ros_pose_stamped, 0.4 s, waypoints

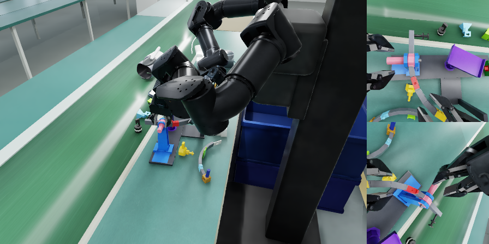R 270 89 158, 45 53 -71, 75 -66 -1, 31. L 359 186 191, 19 -25 -95, -98 -10 -17, 36. Camera 52 989 788, 21 -79 -57, -97 -26 0
right_pose: {position: {x: 0.2698, y: 0.0893, z: 0.1575}, orientation: {x: -0.843, y: -0.382, z: -0.342, w: 0.161}}
right_gripper: {position: 0.0307}
left_pose: {position: {x: 0.3586, y: 0.1857, z: 0.1910}, orientation: {x: 0.724, y: -0.672, z: 0.155, w: 0.026}}
left_gripper: {position: 0.0365}

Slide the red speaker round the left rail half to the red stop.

right_pose: {position: {x: 0.2572, y: 0.0746, z: 0.1776}, orientation: {x: -0.844, y: -0.381, z: -0.342, w: 0.161}}
right_gripper: {position: 0.0721}
left_pose: {position: {x: 0.3589, y: 0.1862, z: 0.1916}, orientation: {x: 0.724, y: -0.672, z: 0.155, w: 0.026}}
left_gripper: {position: 0.0367}
